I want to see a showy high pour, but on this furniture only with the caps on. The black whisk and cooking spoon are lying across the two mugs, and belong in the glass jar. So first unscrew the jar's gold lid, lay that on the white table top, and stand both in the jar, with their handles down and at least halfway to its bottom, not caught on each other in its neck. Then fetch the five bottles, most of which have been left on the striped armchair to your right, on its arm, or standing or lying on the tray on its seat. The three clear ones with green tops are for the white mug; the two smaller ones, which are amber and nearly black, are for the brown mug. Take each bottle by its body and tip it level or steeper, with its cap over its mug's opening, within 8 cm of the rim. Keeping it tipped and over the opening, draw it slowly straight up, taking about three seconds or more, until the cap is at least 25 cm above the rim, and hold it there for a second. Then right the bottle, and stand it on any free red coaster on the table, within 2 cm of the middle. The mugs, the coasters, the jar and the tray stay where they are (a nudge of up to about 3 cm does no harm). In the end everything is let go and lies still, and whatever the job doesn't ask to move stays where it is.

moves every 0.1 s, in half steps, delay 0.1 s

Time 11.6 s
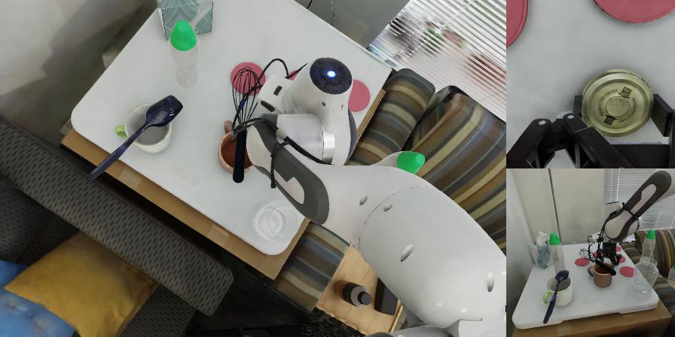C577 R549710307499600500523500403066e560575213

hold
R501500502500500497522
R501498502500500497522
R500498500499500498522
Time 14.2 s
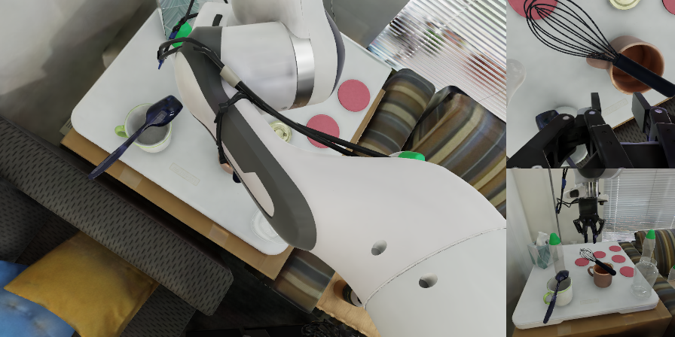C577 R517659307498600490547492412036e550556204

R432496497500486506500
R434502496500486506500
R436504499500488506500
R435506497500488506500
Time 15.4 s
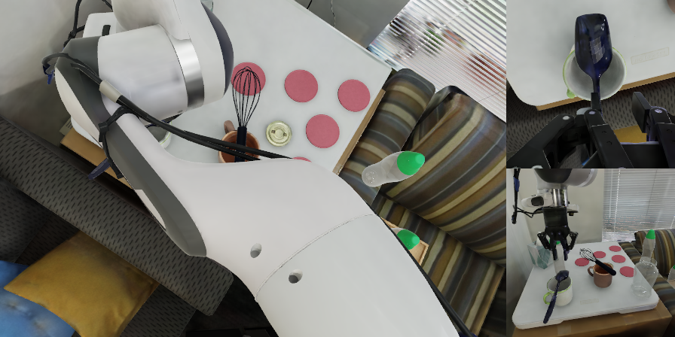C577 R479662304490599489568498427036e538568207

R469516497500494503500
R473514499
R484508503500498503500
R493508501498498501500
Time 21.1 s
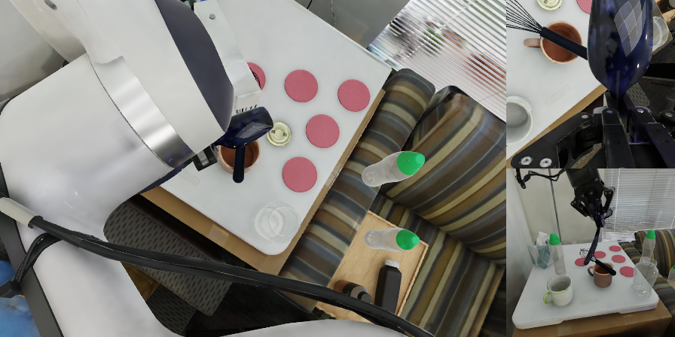C577 R507629277536592487534474410010e539538185

R553476466504522468490
R551478465507520468490
R553482463508520469490
R554482462507520471490
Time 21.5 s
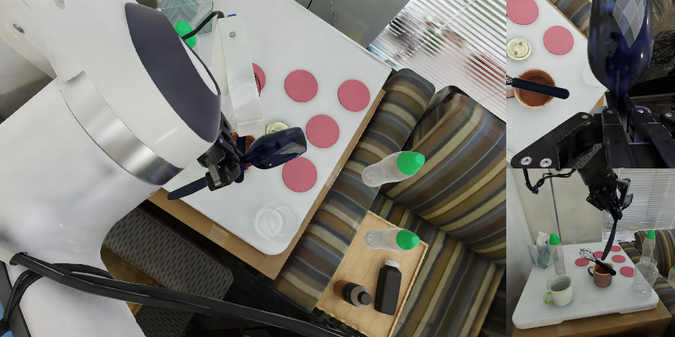C577 R518624270553583483512472405010e538536182

R556486464505520472490
R553488463505518472490
R553488463507518471490
R554488462507518471490
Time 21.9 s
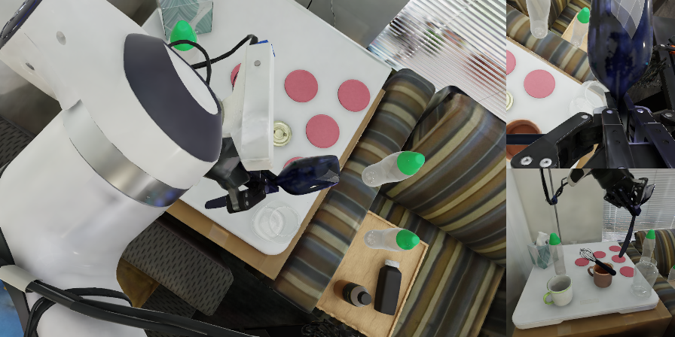C577 R530622262566571477493476403010e537534179

R554494462507520471490
R554496462507520471490
R550500466505520469490
R542502470505518472490
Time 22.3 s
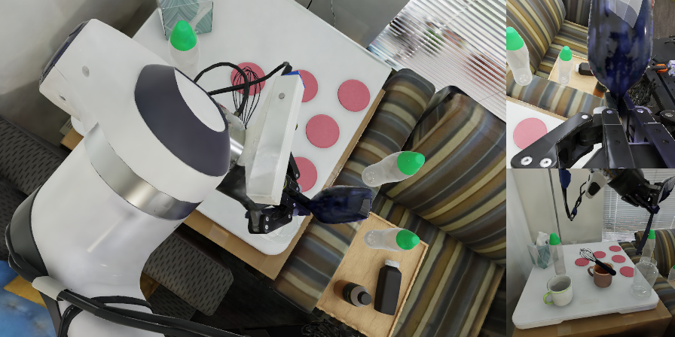C577 R541620254576557469474484405010e537533179

R529504481503512479490
R522506486504510483490
R518506487504512483490
R515510487501510483490
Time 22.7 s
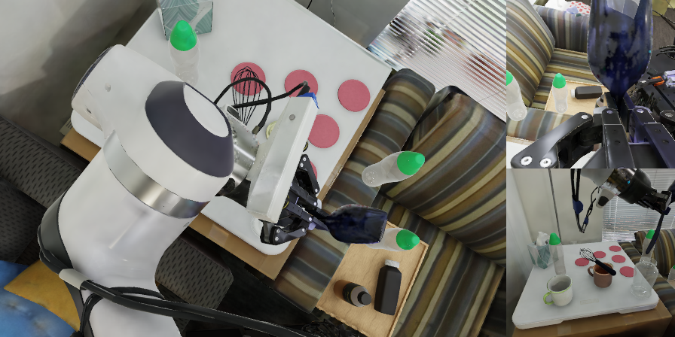C577 R548622250580547463462492408010e536535180

R512510493501508486490
R506502495501506492490
R503502497502506493490
R502508499501506492490
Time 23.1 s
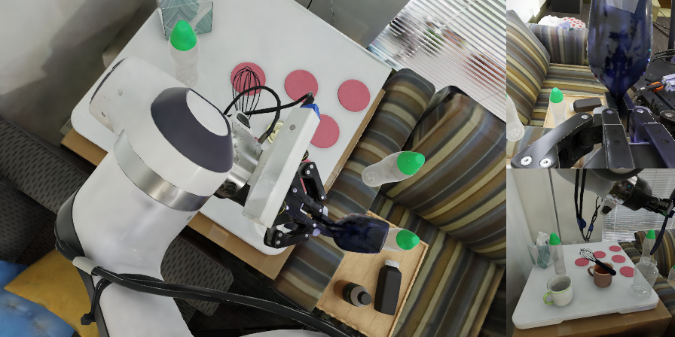C577 R551623248582541459457497410010e535537183

R500516497501506492490
R500514500501506492490
R500506500500504494490
hold
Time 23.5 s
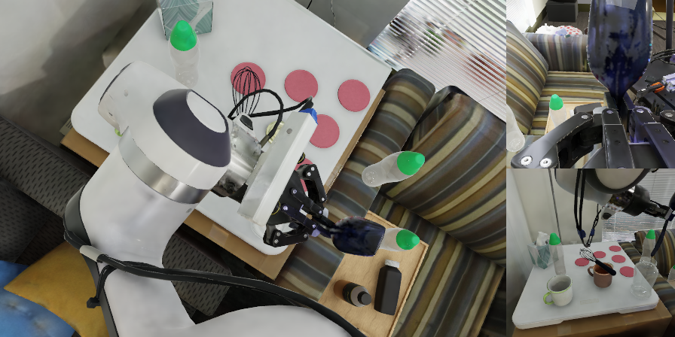C577 R551626247582536456453500412010e534540185

R496500501
R497498500
hold
hold
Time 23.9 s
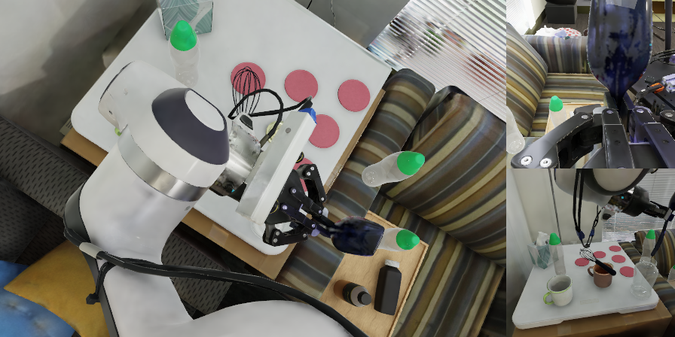C577 R551626247582536456453500412010e533540186

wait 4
R498506501
R497512503
R495528504
R494540505
R493548504
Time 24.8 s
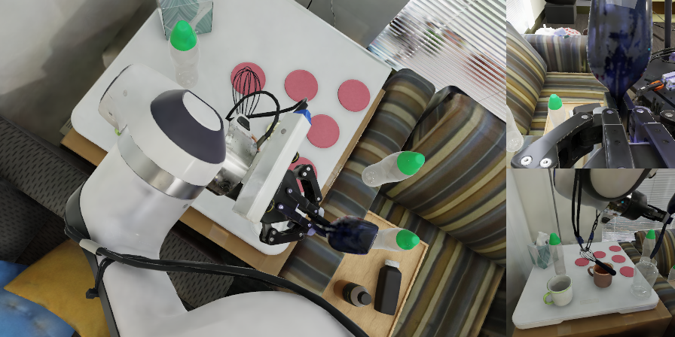C577 R550630248582535456453500412010e532542187

R493548504
R493546504
R494546505
R492546506
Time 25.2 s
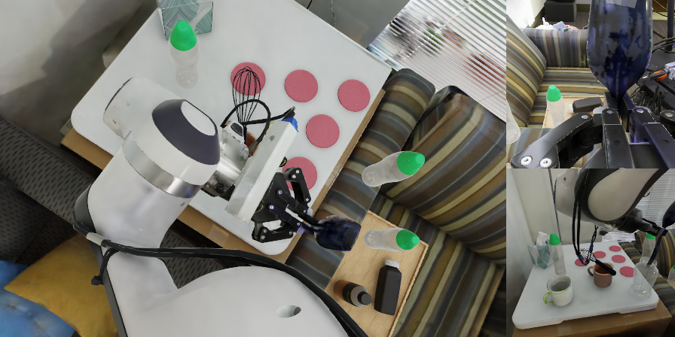C577 R549639248582535456453500412010e530547191

R491546505
R493546504
R493546504
R494546505
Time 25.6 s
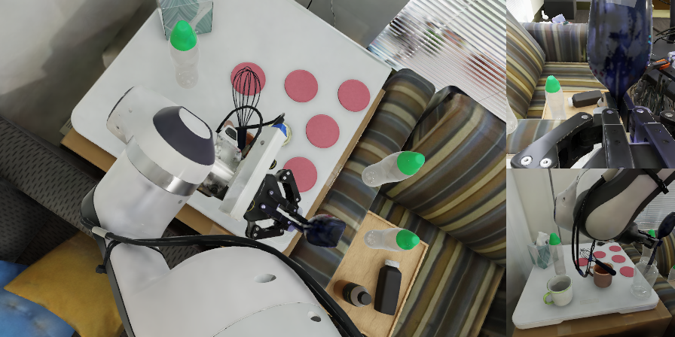C577 R548649249582535456453500412010e528552194

R494546505
R497528503
R496524501
R496522501
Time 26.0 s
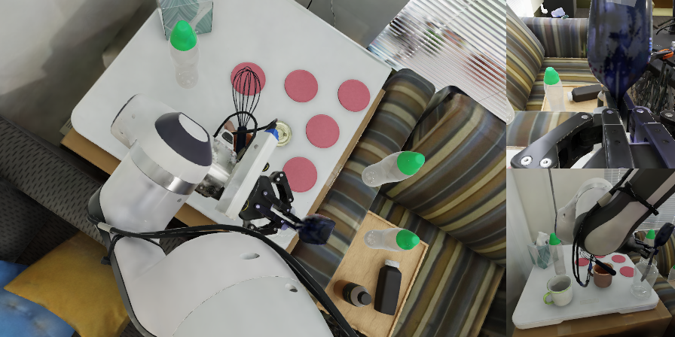C577 R547656250582535456453500412010e527557197

R496530501
R498522501
R497514503
R497510503
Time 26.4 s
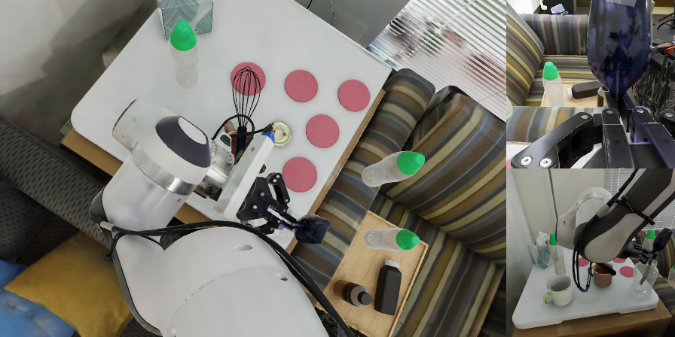C577 R547661250582535456453500412010e526559198

R498516501
R498520501
R498512501
R498510501
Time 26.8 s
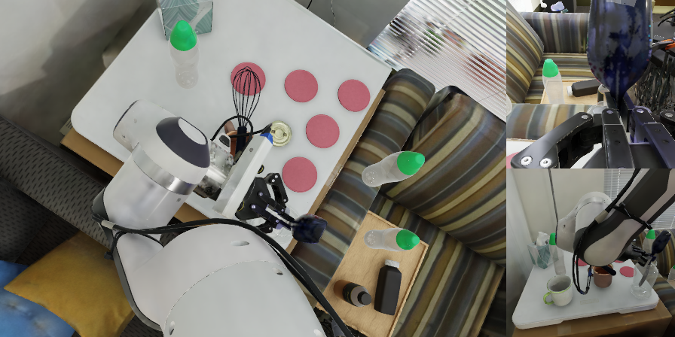C577 R546663250582535456453500412010e526561199

R498510501
R497510500
R498506501
R498500501
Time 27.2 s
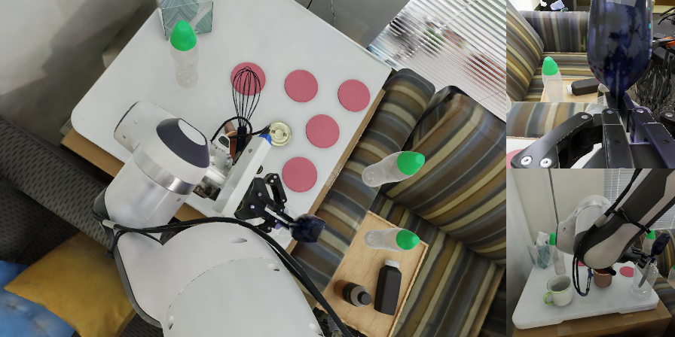C577 R546665250582535456453500412010e526562199

hold
hold
R499500498500500500514
R497498500500500500507
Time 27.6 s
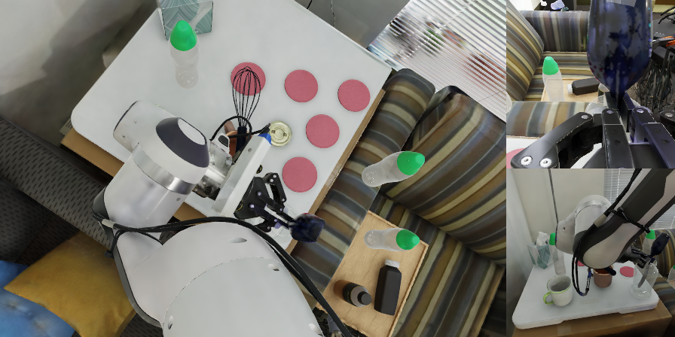C577 R546665250582535456453500412010e526562199

R497496500500500500517
R498492501500500500509
R497490503500500500518
R493488504500500500510
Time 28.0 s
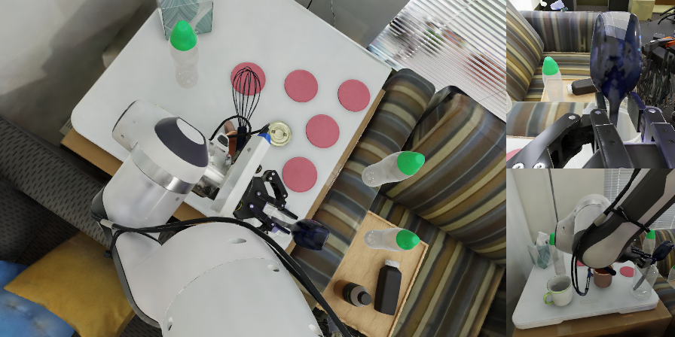C577 R546664250582535456453500412028e525562199

R487488506500500500518
R484486509500500500510
R484490509500500500518
R488494507500500500510
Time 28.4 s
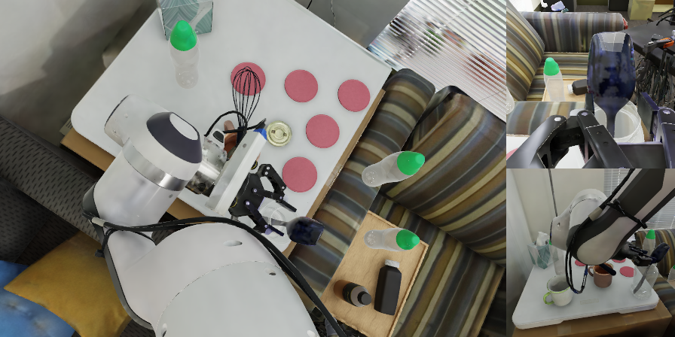C577 R543661251582536456453501412047e525562199

R490496506500500500509
R488494507
R491496505
R494500502
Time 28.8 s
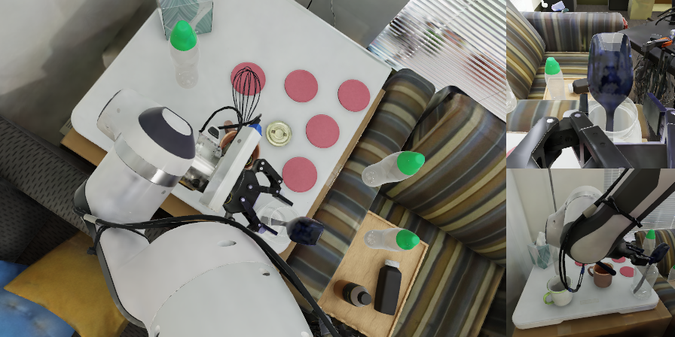C577 R541660253582536456453501412056e524562199

hold
hold
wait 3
R493494504
R485486510
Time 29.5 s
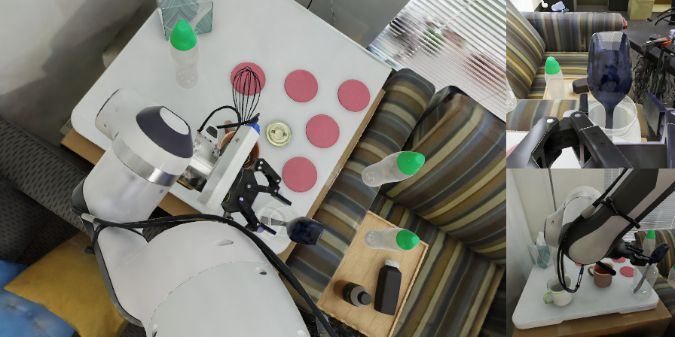C577 R540660253582536456453501412056e524563199

R470474520497494505500
R459468526495490510500
R458468538492482515500
R465472545488476520500
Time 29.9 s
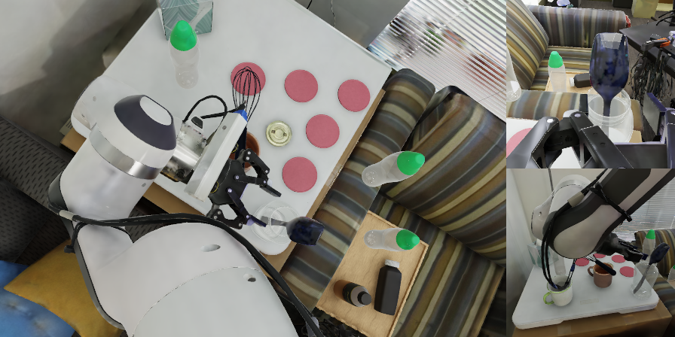C577 R534655257583539459457495410056e523563198

R474484550488474523532
R482490550487476524532
R486498551487476524529
R487500553488476526520
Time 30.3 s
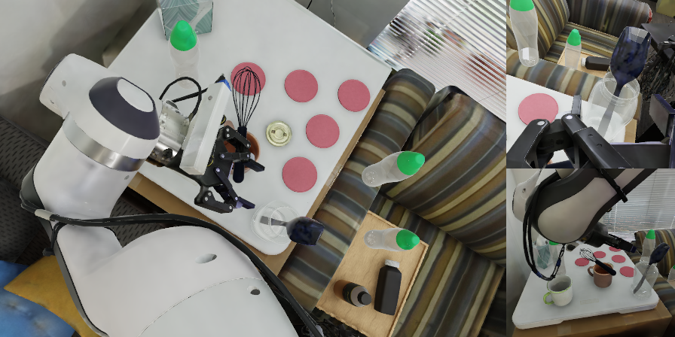C577 R528652267581549469476480405072e523562198

R490502553488476526511
R491500552487476524500
R493504553487474524500
R493506553488474523500
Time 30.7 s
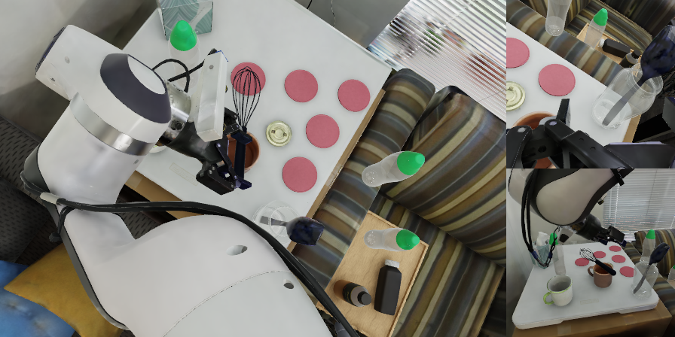C577 R525653278575562477498468405088e527561199

R495508554489474525500
R498508554489474525500
R501510554489474525500
R500510552488472523500
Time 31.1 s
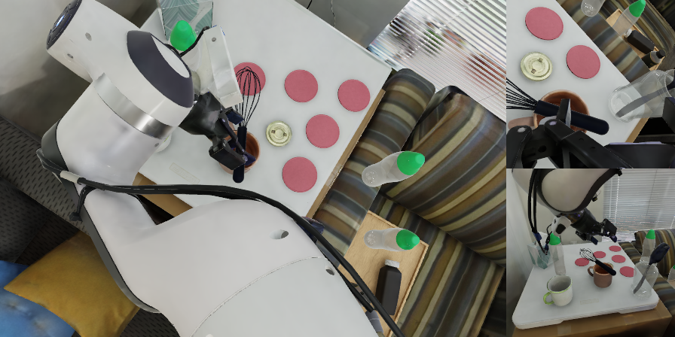C577 R524654289567573485522462410088e531561201

R499510551491472523500
R500512550491472523500
R503514547491472523500
R503514547491472523500
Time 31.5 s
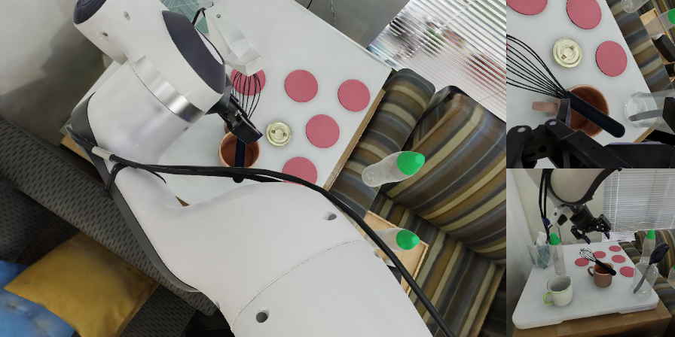C577 R524656299556582492546461420088e536561203

R502514546494470524500
R502514546495470522500
R502512540495470522500
R503514537494470521500
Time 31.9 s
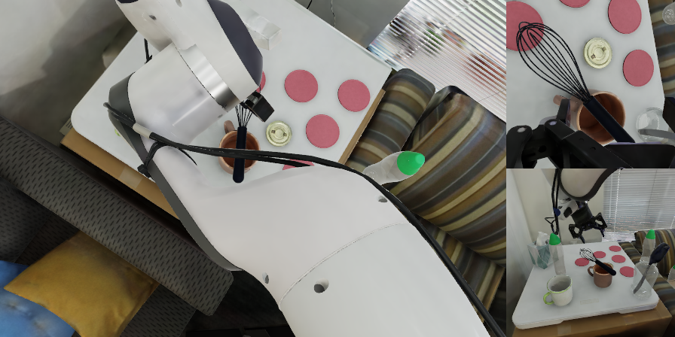C577 R525659308543590498568466435088e542562206

R503514537495470522500
R501516538495470522500
R500516534494470524500
R500516531494470524500
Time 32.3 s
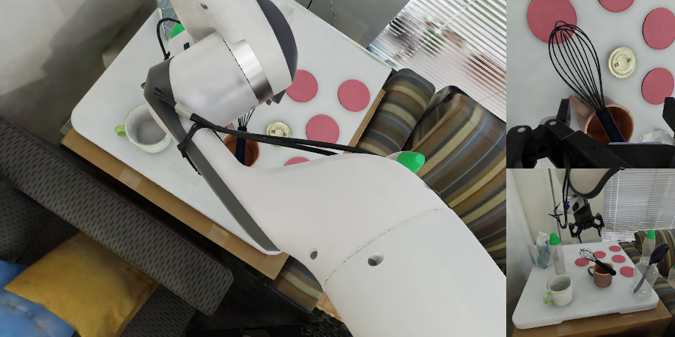C577 R526662316529596502585476453088e548564208

R499518527494470524500
R501516526494472521500
R497510515498482513500
R496510511498484510500
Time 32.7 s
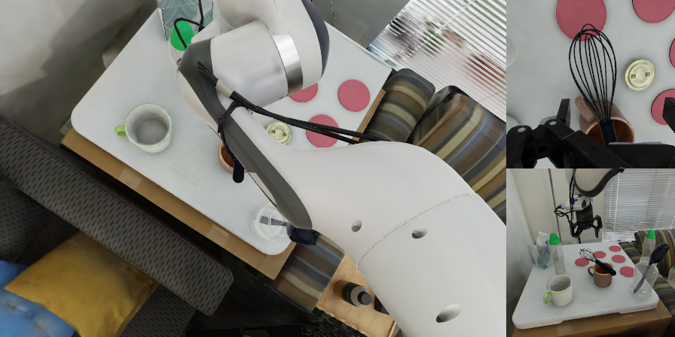C577 R526666321514599502595487472088e554568210

R495510507496484511500
R501514510496484514500
R503510510496488511500
R495508504496488508500
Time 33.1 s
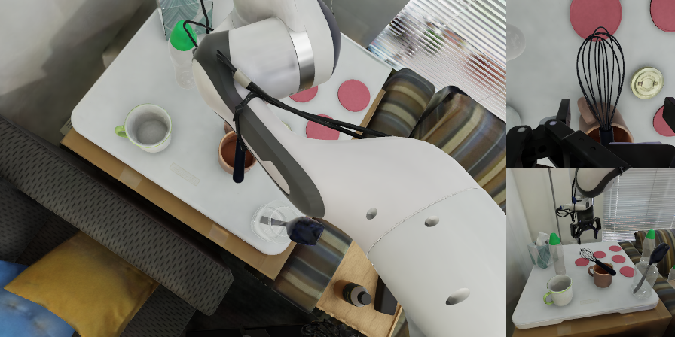C577 R526668323506600500598494483088e556572212

R494510502495486510500
R498512501495488510500
R503506503498494507500
Re511504501
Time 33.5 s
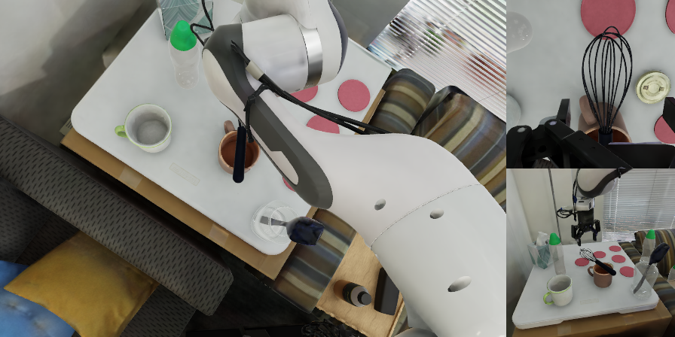C577 R526671323500600498600500491088e558575213

R494496500e508502501
hold
hold
hold
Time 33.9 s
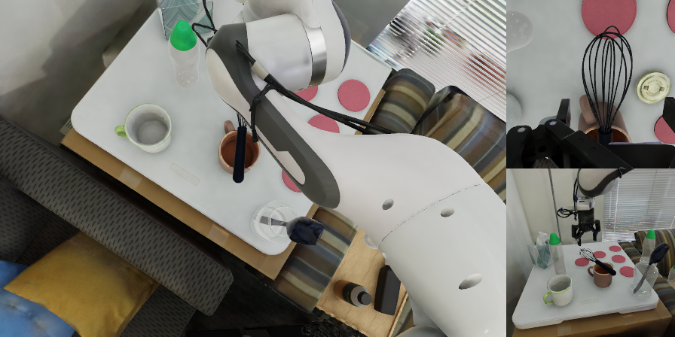C577 R526670323499600497600500492088e559576213

hold
hold
hold
hold
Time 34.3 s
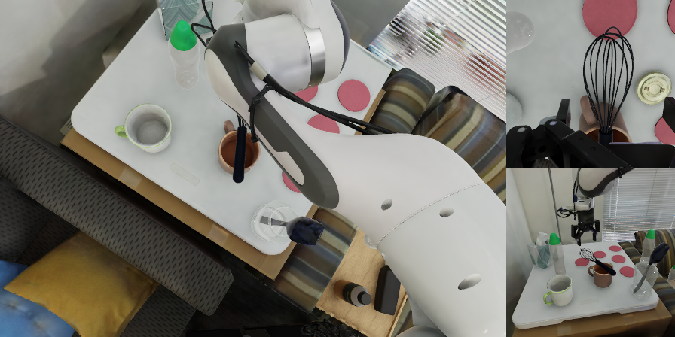C577 R526670323499600498600500492088e559576213

hold
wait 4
R500510500
R500520500
R500542500
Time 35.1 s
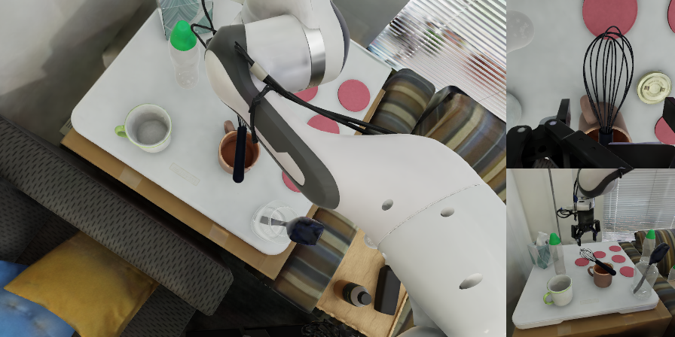C577 R526671323500600498600500492088e559576213

R501554502
R501538502
R500528503
R498522501e508522504
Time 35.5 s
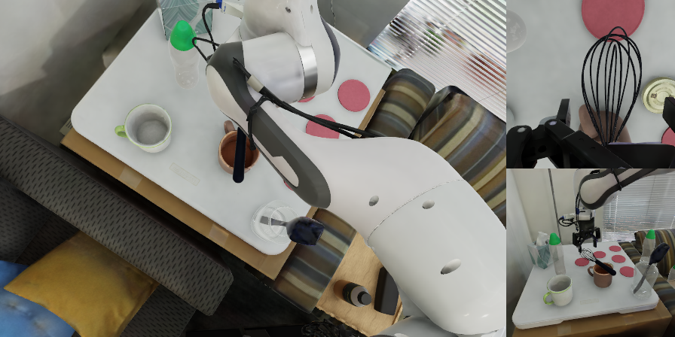C577 R526680322499600498600501492088e560580214

R498532501e510528505
R501526502
R503516503
R497510503
